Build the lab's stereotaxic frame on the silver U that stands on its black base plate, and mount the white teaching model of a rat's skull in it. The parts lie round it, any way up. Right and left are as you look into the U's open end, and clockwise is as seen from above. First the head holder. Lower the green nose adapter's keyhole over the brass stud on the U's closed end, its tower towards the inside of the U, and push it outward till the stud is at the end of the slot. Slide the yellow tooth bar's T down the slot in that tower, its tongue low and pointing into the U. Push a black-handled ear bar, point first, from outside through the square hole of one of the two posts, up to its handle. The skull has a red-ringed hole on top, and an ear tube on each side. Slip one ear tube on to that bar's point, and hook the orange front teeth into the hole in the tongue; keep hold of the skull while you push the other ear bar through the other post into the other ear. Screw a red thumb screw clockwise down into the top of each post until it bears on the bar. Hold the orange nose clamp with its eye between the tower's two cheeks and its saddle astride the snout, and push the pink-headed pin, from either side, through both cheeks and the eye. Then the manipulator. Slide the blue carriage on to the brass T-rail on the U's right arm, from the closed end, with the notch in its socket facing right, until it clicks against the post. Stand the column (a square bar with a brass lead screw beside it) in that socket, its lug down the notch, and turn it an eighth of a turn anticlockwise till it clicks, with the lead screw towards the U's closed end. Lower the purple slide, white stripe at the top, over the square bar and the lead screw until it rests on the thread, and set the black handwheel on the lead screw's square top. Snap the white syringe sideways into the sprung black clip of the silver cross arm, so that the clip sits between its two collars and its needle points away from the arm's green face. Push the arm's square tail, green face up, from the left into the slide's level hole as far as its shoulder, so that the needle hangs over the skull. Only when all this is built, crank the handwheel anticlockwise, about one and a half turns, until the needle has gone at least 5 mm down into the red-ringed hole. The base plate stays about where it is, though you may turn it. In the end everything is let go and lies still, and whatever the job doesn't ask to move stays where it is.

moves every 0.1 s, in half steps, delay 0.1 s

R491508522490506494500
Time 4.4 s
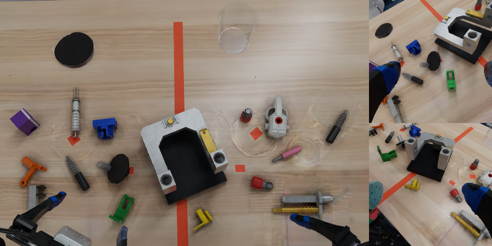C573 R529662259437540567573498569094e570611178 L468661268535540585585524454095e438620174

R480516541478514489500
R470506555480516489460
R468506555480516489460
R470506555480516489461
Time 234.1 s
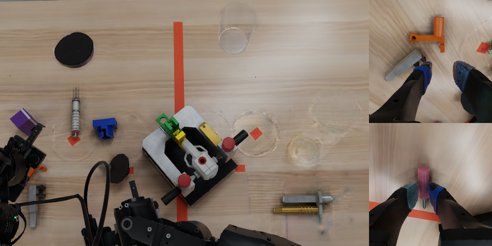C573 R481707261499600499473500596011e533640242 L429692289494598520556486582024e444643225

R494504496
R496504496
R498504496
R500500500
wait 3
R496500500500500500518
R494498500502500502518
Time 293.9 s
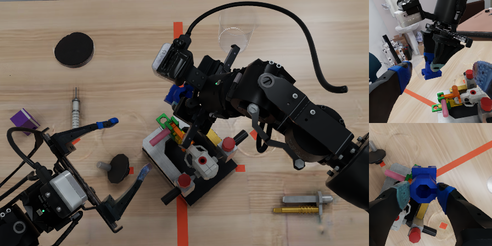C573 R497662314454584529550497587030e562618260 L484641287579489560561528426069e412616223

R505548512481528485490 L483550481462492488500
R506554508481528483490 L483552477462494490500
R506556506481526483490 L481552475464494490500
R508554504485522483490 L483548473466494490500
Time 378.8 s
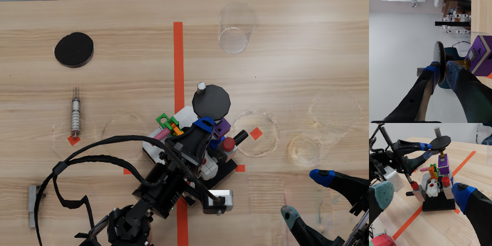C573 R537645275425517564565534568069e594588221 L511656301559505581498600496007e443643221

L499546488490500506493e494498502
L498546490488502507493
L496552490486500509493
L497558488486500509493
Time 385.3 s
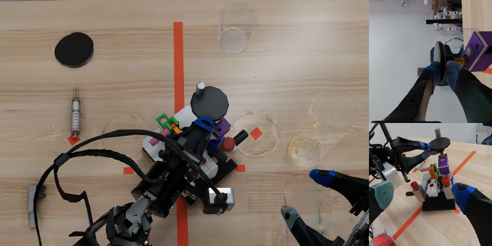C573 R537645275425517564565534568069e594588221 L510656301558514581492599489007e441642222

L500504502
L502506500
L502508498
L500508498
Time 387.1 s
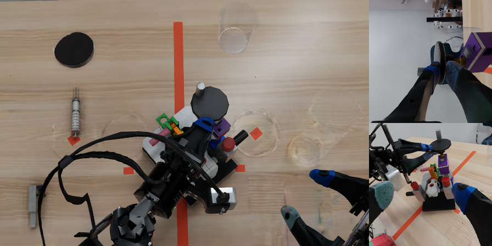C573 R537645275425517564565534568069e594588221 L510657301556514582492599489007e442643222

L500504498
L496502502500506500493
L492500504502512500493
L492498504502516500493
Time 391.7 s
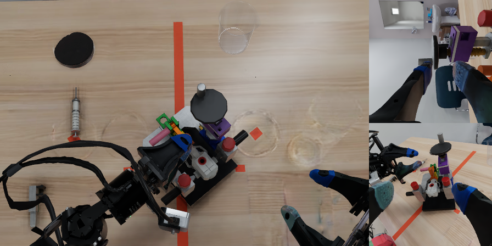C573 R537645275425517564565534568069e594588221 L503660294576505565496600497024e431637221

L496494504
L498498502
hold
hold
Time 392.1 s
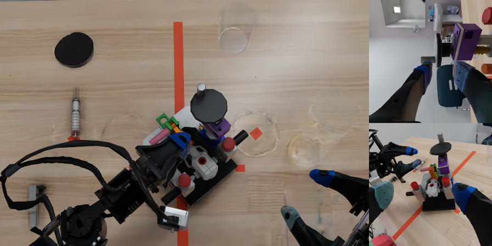C573 R537645275425517564565534568069e594588221 L503659295575504566497600498024e431637220

hold
L480508491492492490500
L463518482485484479500
L455530474481480477500
L455528474481478477500
L453530474481478479500
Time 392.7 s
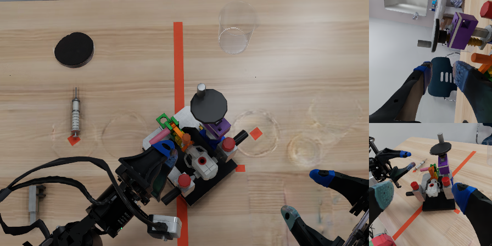C573 R537645275425517564565534568069e594588221 L496661291568500574513599489024e430637215

L455528474483480477500
L455528472483480477500
L455530472481482477500
L457528472481482477500e514500451
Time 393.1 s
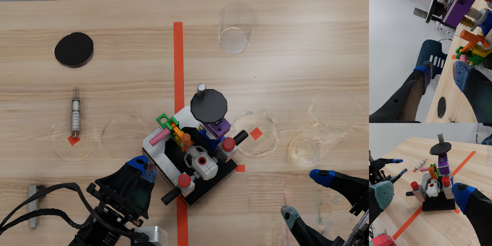C573 R537645275425517564565534568069e594588221 L486666287555499583532593480024e430636207

L455528474483480477500e520500449
L455528474481478475500
L459528472481480477500
L459524474483480477500
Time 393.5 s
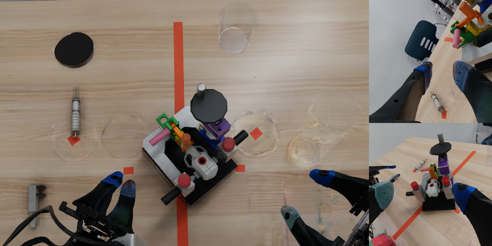C573 R537645275425517564565534568069e594588221 L476671282543502590550583475024e432635199

L459526472483480475500e524496457
L457526472483480475500e530496455
L455528472481478475500
L457528474481480475500
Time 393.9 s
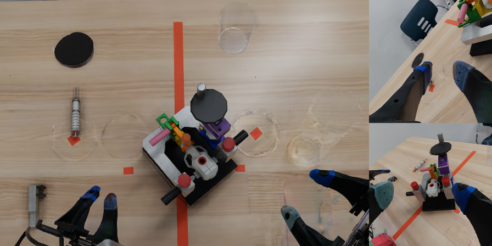C573 R537645275425517564565534568069e594588221 L467676277529507595567569475024e435634192

L459526474481482475500
L459526472481480475500
L459524472483480475500e515492475
L459524474483480475500e515492477
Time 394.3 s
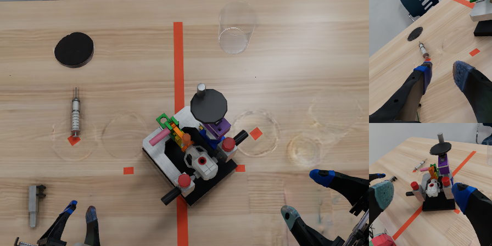C573 R537645275425517564565534568069e594588221 L457681272517516597582553478024e435631188

L457526474483480475500
L459526474483480475500
L459526472483480475500
L459526472483480477500
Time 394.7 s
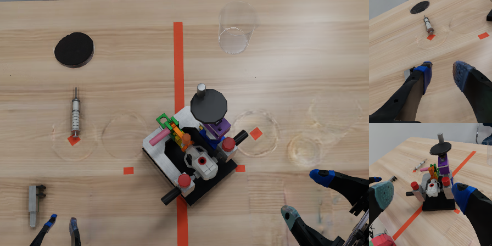C573 R537645275425517564565534568069e594588221 L448686268506525597593535486024e437630184

L457526472481480477500
L457526474481480475500
L461524476483482477500
L475514485491490488500
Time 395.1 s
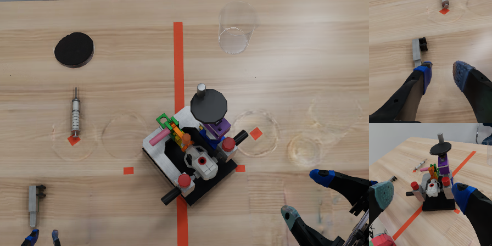C573 R537645275425517564565534568069e594588221 L439691262496538593599516497024e437628182

L480512489492492490500
L480514489491490488500
L478514489490492490500
L482510491494494492500
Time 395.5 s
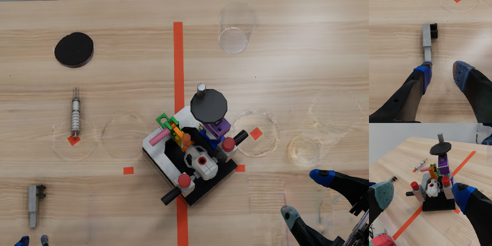C573 R537645275425517564565534568069e594588221 L434694260493544590600507504024e436627181

L490508494496496494500
L496510500
L498510506498498498500
L496512510
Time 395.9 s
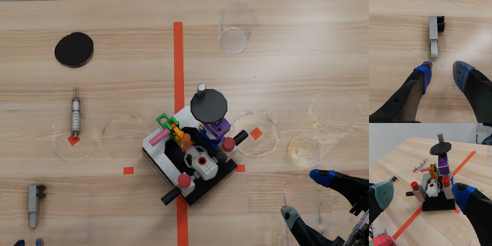C573 R537645275425517564565534568069e594588221 L432696259492547588600504507024e436627181

L497510512498498496500
L500510508
L502504506
L502502504
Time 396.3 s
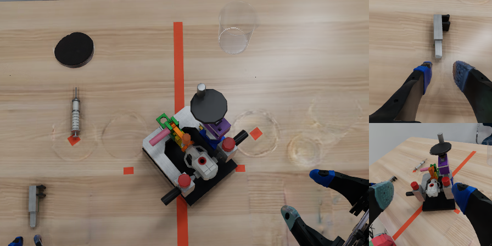C573 R537645275425517564565534568069e594588221 L431698260491548587600503508024e436628183

L504502502
L504502502
L504500502
L504500502
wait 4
L499510512
L497516520
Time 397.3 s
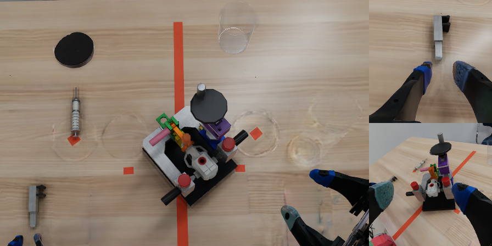C573 R537645275425517564565534568069e594588221 L431698261491548587600503508024e436629183

L495514520
L499514514
L501514512
L501512512
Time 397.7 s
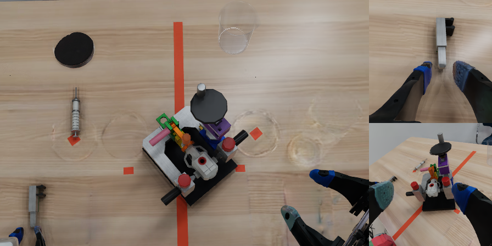C573 R537645275425517564565534568069e594588221 L429700265491548588600503509024e436631187

L502512510
L502512510
L501512512
L502508510
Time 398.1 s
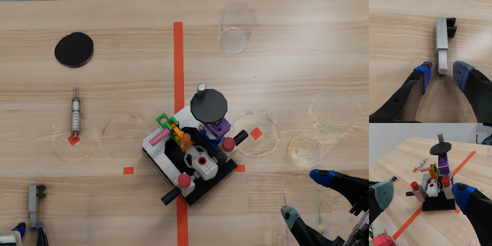C573 R537645275425517564565534568069e594588221 L429703267491548587600503509024e437633189

L502504504500502500476
L502502500500502500476
L502502498500500502488
L502500500500500502491
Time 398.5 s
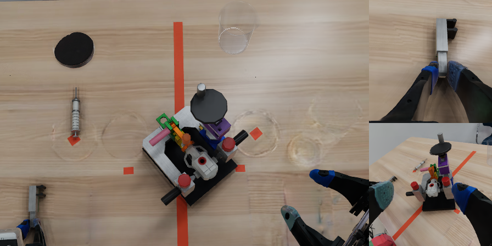C573 R537645275425517564565534568069e594588221 L429703268491548587600502508010e437634190

L502500500500500500491
L502500500500500500491
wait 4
R492500498502500502500e500506498
R476502491502494504500e500518498
R455500482502486510500e500532494
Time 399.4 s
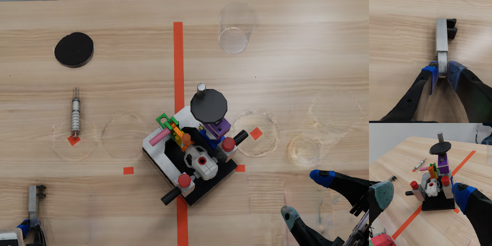C573 R536645275425517564565534568069e594589221 L429703268491548587600503509010e437634190

R435498475503482514500e499546488
R423496469505480516500e497558480
R421492466509482516500e491566468
R429492467511486513500e486568455
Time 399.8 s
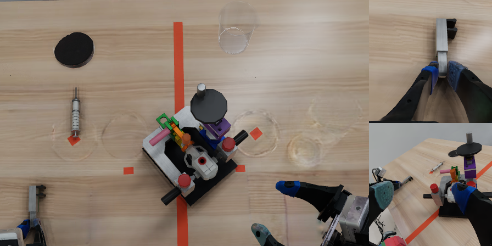C573 R524645269416509553553535577069e593597218 L429703268491548587600503509010e437634190

R441492471512490509500e480564445
R455494480514498503500e473558435
R473502487514506495500e465550424
R492514494513512487500e458538416
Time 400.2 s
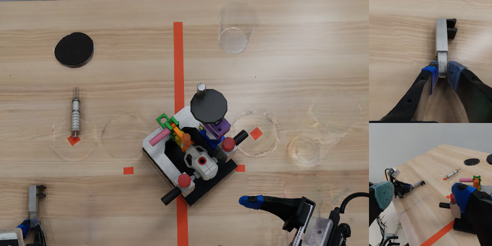C573 R512645263412503548546528584069e589609207 L429703268491548587600503509010e437634190

R512526499509518478500e454526414
R530536501505522472500e450512416
R544544498502524466500e448500420
R556550493496524462500e449490428
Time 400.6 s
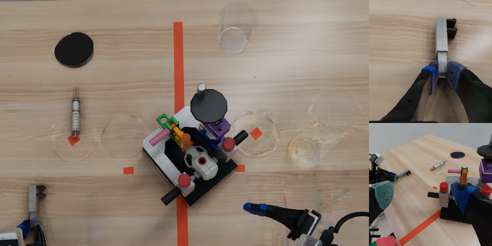C573 R515651262419515557559513580069e580613191 L429703268491548587600503509010e437634190

R561548487492524464500e453484438
R559540485491520468500e460482450
R549530486493514476500e468484465
R531518489495510486500e479490479
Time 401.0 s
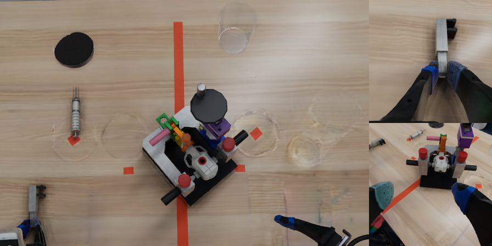C573 R527660260434536566570500571069e572611180 L429703268491548587600503509010e437634190

R512508495496506494500e488496489
R502502498
hold
hold
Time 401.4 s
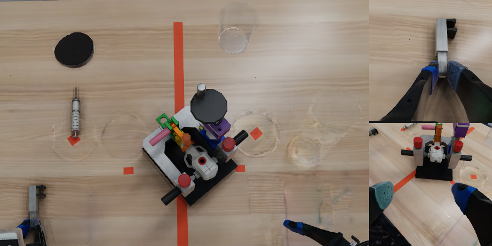C573 R529662259437540566572499569069e570610178 L429703268491548587600503509010e437634190

hold
hold
hold
hold
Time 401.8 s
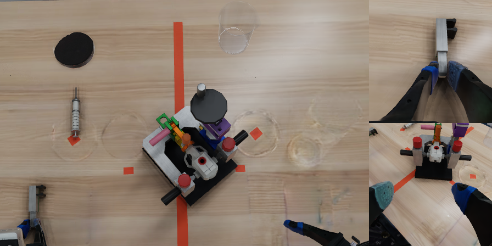C573 R529662259437540567573499569069e571611179 L429703268491548587600503509010e437634190

R507492528504490510500 L508472502504500494491
R513484557507482518500 L516444507510500490491
R517488557509484512500 L512442509512500493491
R492488550501486512466e551512568 L511452515516500491491
R468486551495486514466e551514578 L517456515521500485491
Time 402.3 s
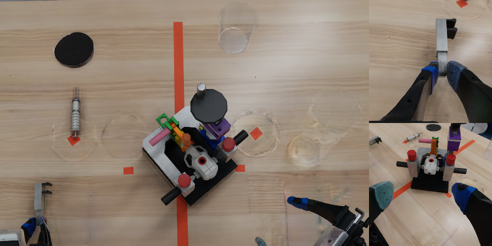C573 R530659268428531563567504574063e575616186 L434697269495545589600496507010e437632186

R462484550495484512479 L519456515523500483491
R450486540492488510500 L517458515523500485491
R440490533486492507500 L519460515523500483491
R433486529486494509500e503526556 L523460515521500483491
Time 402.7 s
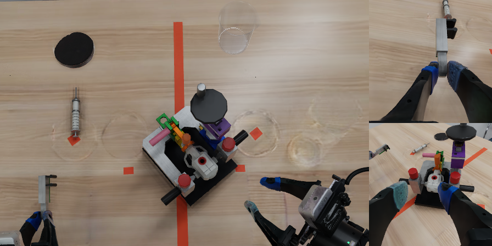C573 R522657276422529555560514579036e580620199 L439689271501533594599485504010e437631185

R455486520494496508500e510510542 L512472511515498489491
R453492512492496502500 L514470511517498489491
R441494515484500501500 L520464511519500485491
R425484517484498507500 L523460513521500483491
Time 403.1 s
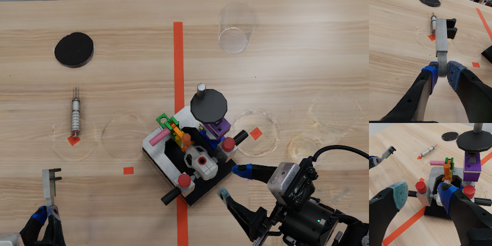C573 R511656280420531551559524577036e579625206 L443684273504524597597476502010e439632185

R449486512492498506500 L512468511517498489491
R452490510492500504500 L514470511517498489491
R438494509484504503500 L517462513521500485491
R422486508482502507500 L523458515523500481491
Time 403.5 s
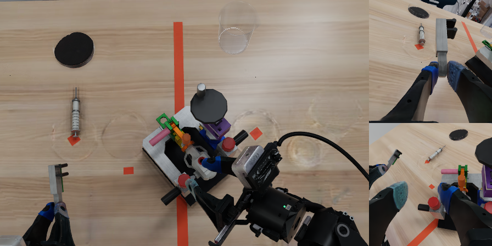C573 R500656283420535549559532574036e573632211 L448679274507514599594467498010e440632185

R448486506490500506500 L511470513515498487491
R450490506490502504500 L512470511515498489491
R438496505484504501500 L517462513521498485491
R422490502482504505500 L523456515523500481491
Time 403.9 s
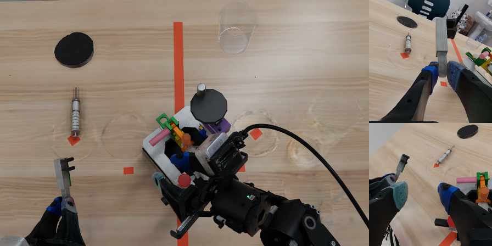C573 R488654284420537547560542569036e565639215 L452674276508504600591458494010e442633185

R450494504490502502500 L512470511515500489491
R452496500490504502500 L510470510517498489491
R446500500486506499500 L514466511519498485491
R438496495486504501500 L516468511517498485491
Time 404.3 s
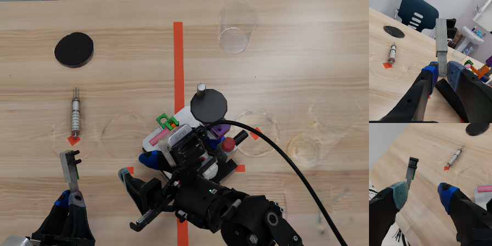C573 R477653284421541546561549562036e555643219 L456668277509492599586450488010e444635186

R452498500488504499500 L510474508514498491491
R468500499492502500500 L504478506512498493491
R486500501 L506480506512498493491
L508478506512498491491
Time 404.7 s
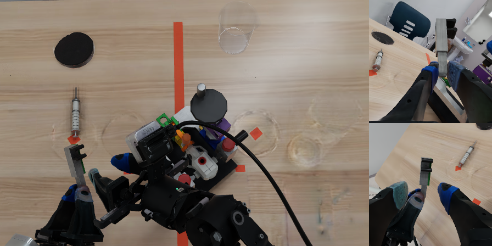C573 R469653284422544545562554557036e546645222 L459664279508484598582445484010e446636187

L508478506510498490491
L504480506510498492491
Re511498513 L502480506510498492491
Re513498513 L502480506510498492491
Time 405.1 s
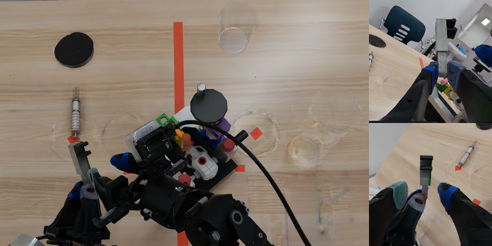C573 R468653284422544545562554556036e546645222 L462662280508479597579442481010e447637188

L502482504510498492491
R504504500 L502484504510498494491e492504510
L498488504506498498491e488502507
L494494502
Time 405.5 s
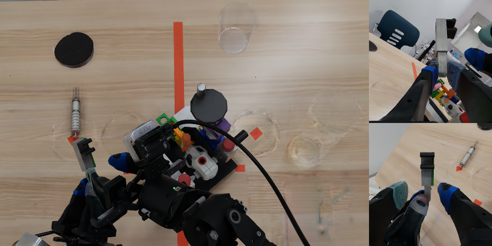C573 R468653284422544544562554557036e547645223 L465659280508474596576439477010e448638189

L488496501
L488494501
L488494501
L488494501
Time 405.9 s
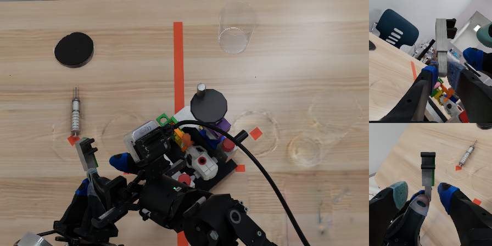C573 R468653284422544544563554557036e547645223 L465659280508474596576439477010e447638190

L492496502
L496496502
L496498500
hold
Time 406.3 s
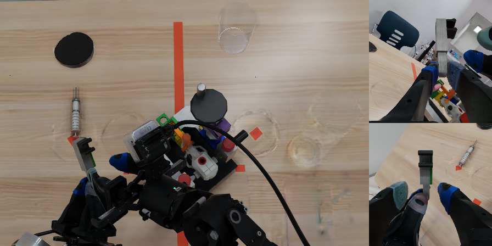C573 R468653284422544544563554557036e547645224 L464659280507473596576439477010e447638190

hold
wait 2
R488508507502498500500
R477512513
R480512509
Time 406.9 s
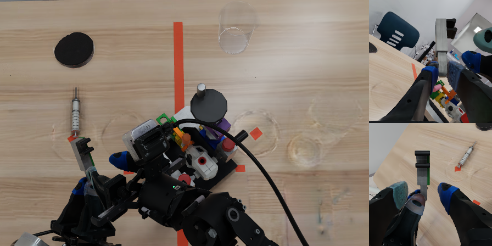C573 R468655285422544545563553557036e547645224 L464659280507473596576440478010e447638190

R476502505
R478504507
R478502507e493498518
R486500503e501498516
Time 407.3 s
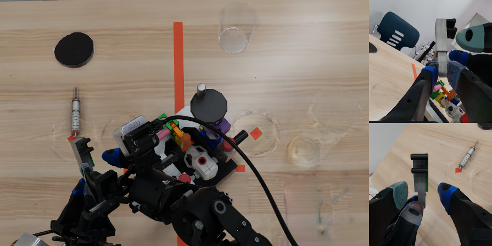C573 R464656286422544544563553557036e545645226 L464659280507473596576440478010e447638190

R488502503
R490506506
R486506505
R482502505
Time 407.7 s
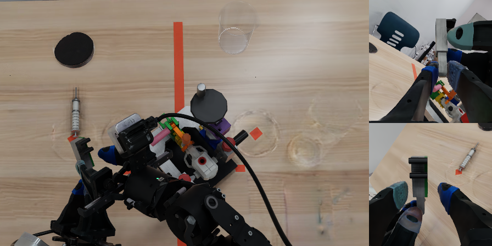C573 R463658288422545545563552557036e544644229 L464659280507473596576440478010e447638190

R484498501502498504464e497498512
R490496500502498504464e504498510
R496498498500498500479
R500500500500500500483
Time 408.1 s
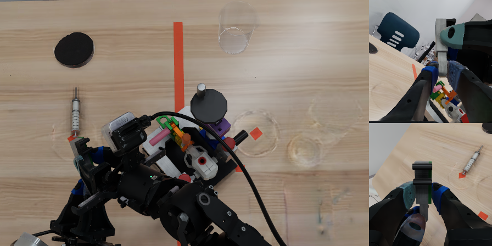C573 R460657288421543544562553558017e544644230 L464659280507473596577440478010e447638190

R500500500500500500483
R500500500500500500483
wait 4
L502500500500500500518
L502500500500502500518
L502500500500502500514
hold
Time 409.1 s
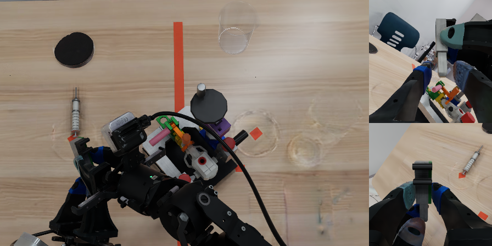C573 R460657288421543544562553558017e544644231 L464659280507473596577440478025e447638190

L499506482
Re509496512 L498512462498502502500
Re511496515 L496516454
L496516454
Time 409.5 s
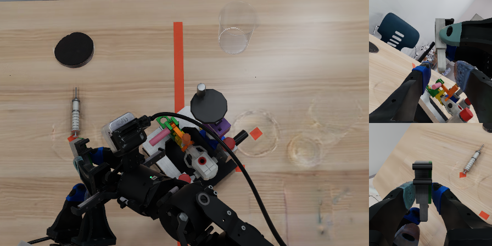C573 R460657288421543544561553558017e545644231 L463659276507473596577440478026e446637188

R524482507 L495520484492500506500e480490497
R547466514502502500490 L491524512481502511500e476494505
R561454523 L489520528479502515500
R535468516 L493506520492500508500
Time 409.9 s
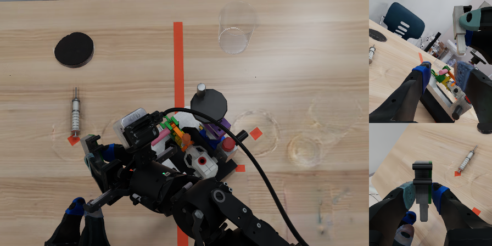C573 R466654289422544544562553558017e549643232 L462665274510483598580442482026e443635187

R540474510504500498490 L491508520492500508500
R554474504504500498490 L489518526483500513500
R570468511508504498490 L485516529481500515500
R540478504 L491506520492500508500
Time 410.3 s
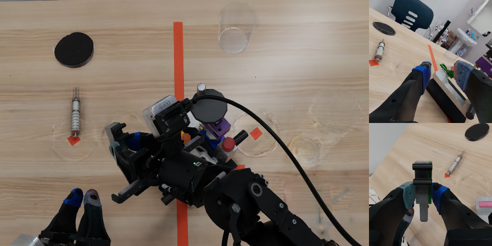C573 R476649292423543547563550559017e556641232 L461668278511495599584447488026e442635188

R542486498504500498490 L491506520492500510500
R556488493506500498490 L489518526483500513500
R574488497508504496490 L485516531481500515500
R542490496 L491506522492500508500
